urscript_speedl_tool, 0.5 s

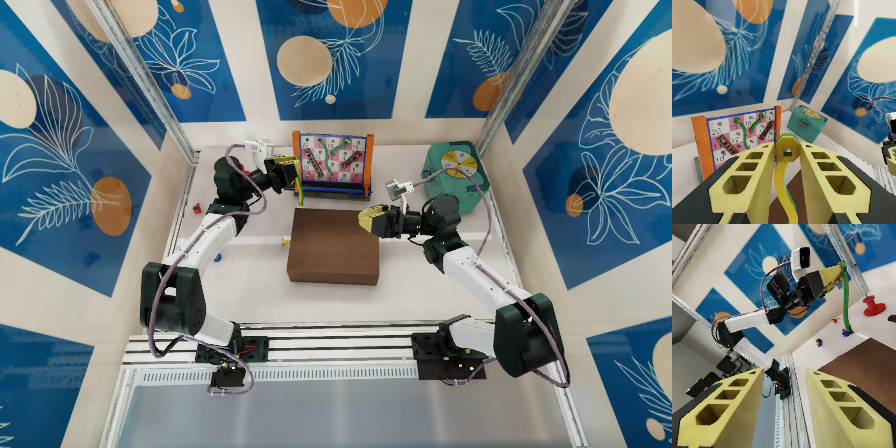R 59 665 394, -100 -3 7, 3 68 74, 39. L -117 654 566, 78 4 63, 60 -33 -73, 23. Camera 973, -1 87 50, 100 1 0

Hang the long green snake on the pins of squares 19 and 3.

speedl(in_tool([0.001, 0.000, 0.000, 0.00, 0.00, 0.00]), a=5) # right
rq_move(149) # right
speedl(in_tool([-0.021, 0.127, 0.023, -0.43, 0.04, -0.15]), a=5) # left
rq_move(255) # left
